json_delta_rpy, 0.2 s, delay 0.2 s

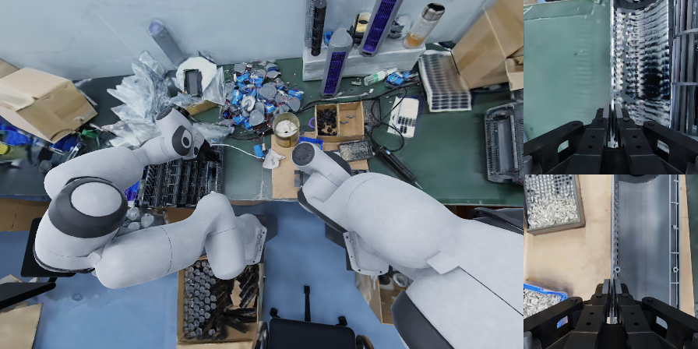R 267 -80 90, 11 -29 -95, -99 0 -11, 4. L 314 413 79, -25 -24 -94, -3 97 -24, 4. Camera 47 31 939, 22 18 -96, 4 -98 -17

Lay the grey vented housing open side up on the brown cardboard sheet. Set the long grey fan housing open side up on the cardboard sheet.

{"right": {"position": {"x": -7.2, "y": -8.3, "z": -6.4}, "rotation": {"roll": 0.2, "pitch": 5.8, "yaw": -1.2}, "grip": 0.00}, "left": {"position": {"x": -5.7, "y": -11.7, "z": 14.5}, "rotation": {"roll": 5.1, "pitch": 0.5, "yaw": 0.1}, "grip": 0.00}}
